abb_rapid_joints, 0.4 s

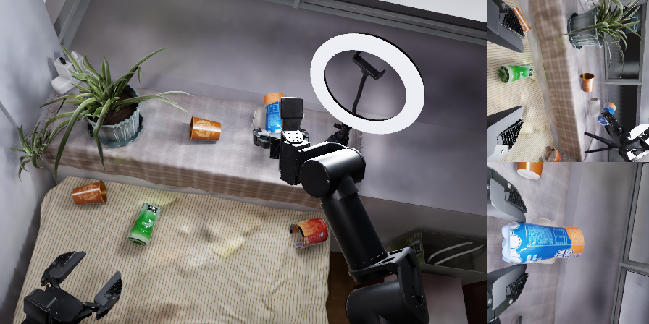R joints -70 -22 53 -65 -77 51 -36, 729 -134 304, 74 5 -67, 15 -98 9, 66. L joints 54 23 18 -149 24 22 -11, 330 228 267, 87 -32 -38, -35 -94 0, 82. Camera 167 24 1144, 47 -8 -88, 11 -98 15
T_ROB_R: MoveAbsJ [-69.6,-22.1,52.6,-65.4,-76.6,51.4,-36.3], vmax, fine, tool0;
T_ROB_R: g_MoveTo 66.0;
T_ROB_L: MoveAbsJ [54.3,23.4,18.2,-149.4,23.7,22.3,-10.8], vmax, fine, tool0;
T_ROB_L: g_MoveTo 82.4;

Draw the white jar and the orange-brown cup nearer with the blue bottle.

T_ROB_R: MoveAbsJ [-80.4,-8.1,55.1,-33.0,-71.3,47.7,-22.7], vmax, fine, tool0;
T_ROB_R: g_MoveTo 59.6;
